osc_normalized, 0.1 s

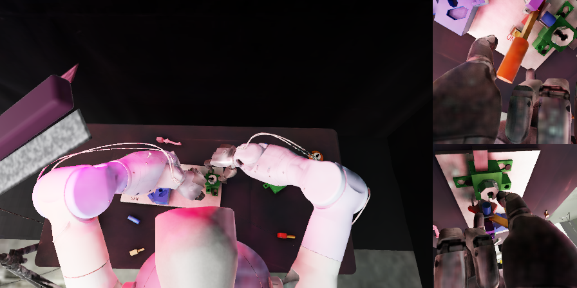R 442 -43 101, -11 18 -98, -77 -64 -3, 35, tips -53 -66 200, -49 -110 200, -28 -74 101, -8 -76 93, 11 -84 84. L 383 53 131, 38 3 -93, -28 -95 -15, 66, tips -56 58 198, -55 136 198, -28 79 96, -7 80 91, 12 87 82. Camera 74 -35 1201, 41 -1 -91, -3 -100 0

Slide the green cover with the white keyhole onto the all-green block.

[0.000, -0.031, 0.030, -0.013, -0.007, -0.009, 0.10, -0.003, 0.007, 0.001, -0.003, -0.008, 0.002, 0.000, 0.000, 0.000, 0.000, 0.000, 0.000, 0.000, 0.000, 0.000, 0.000, 0.000, 0.000, 0.000, 0.000, 0.000, -0.37, 0.000, 0.000, 0.000, 0.000, 0.000, 0.000, 0.000, 0.000, 0.000, 0.000, 0.000, 0.000, 0.000, 0.000, 0.000]
